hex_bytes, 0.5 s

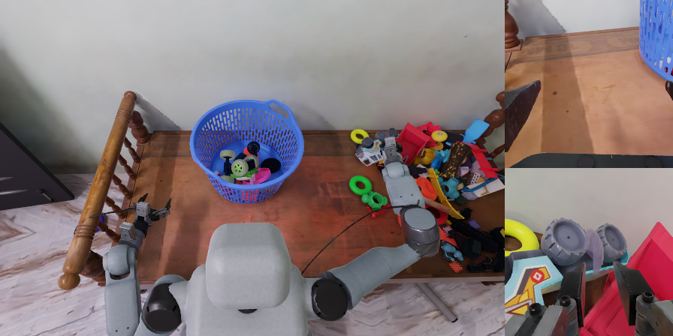R 704 1021 846, 33 34 88, 85 -51 -11, 26. L -356 1002 514, 19 27 95, 98 0 -19, 101. Camera 1152, 2 84 55, 100 -3 0

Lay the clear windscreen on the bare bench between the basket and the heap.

7FA7FF8B5800800800C07800800800800800800000
